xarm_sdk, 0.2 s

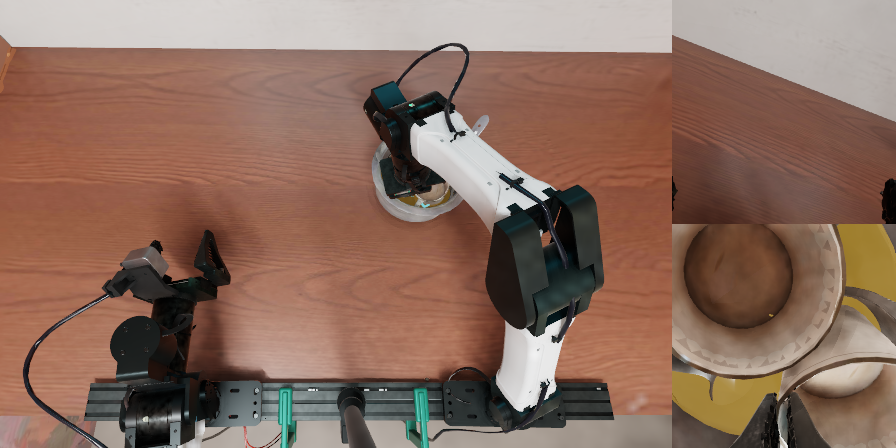R 378 -119 82, 6 -23 -97, 15 -96 23, 6. L 242 270 171, 99 3 -15, 8 -94 34, 95. Camera 65 35 785, 32 -1 -95, 0 -100 1
right.set_servo_cartesian([377.5, -118.6, 82.1, 166.5, -1.6, 9.3])
right.set_gripper_position(56)
left.set_servo_cartesian([241.7, 269.6, 171.2, 113.9, -68.2, 69.7])
left.set_gripper_position(844)

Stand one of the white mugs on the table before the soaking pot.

right.set_servo_cartesian([384.0, -118.8, 92.2, 170.0, -1.5, 9.2])
right.set_gripper_position(0)
left.set_servo_cartesian([241.7, 269.6, 171.3, 113.8, -68.2, 69.7])
